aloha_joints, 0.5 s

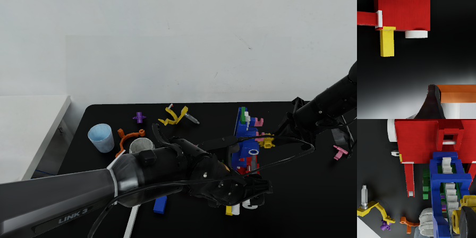R joints -1 99 -72 32 65 86, 345 -198 204, 9 49 -87, -98 20 1, 11. L joints -56 101 -68 -18 31 -37, 213 -91 188, 15 -54 -83, -18 -84 51, 58. Camera 20 25 635, 68 3 -73, -1 -100 -4
[-0.970, 1.754, -1.191, -0.312, 0.543, -0.644, 0.58, -0.018, 1.721, -1.249, 0.559, 1.133, 1.509, 0.11]

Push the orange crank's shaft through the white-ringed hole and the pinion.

[-0.955, 1.768, -1.209, -0.320, 0.538, -0.630, 0.17, -0.018, 1.721, -1.249, 0.559, 1.133, 1.509, 0.00]
